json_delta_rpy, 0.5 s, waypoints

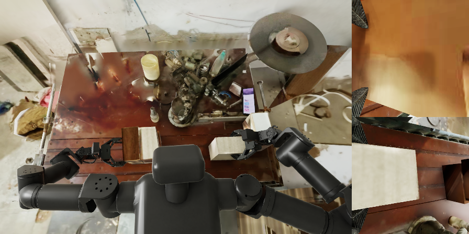R 222 -272 144, 1 59 -81, 100 -3 0, 84. L 243 243 48, 11 -93 -36, -99 -11 1, 95. Camera -10 -4 1156, 38 0 -93, -4 -100 -1

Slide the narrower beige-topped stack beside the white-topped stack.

{"right": {"position": {"x": 20.3, "y": -7.8, "z": 0.2}, "rotation": {"roll": -0.2, "pitch": 0.0, "yaw": -16.1}, "grip": 0.57}, "left": {"position": {"x": 1.5, "y": -33.2, "z": 4.5}, "rotation": {"roll": -1.7, "pitch": -0.3, "yaw": 0.0}}}
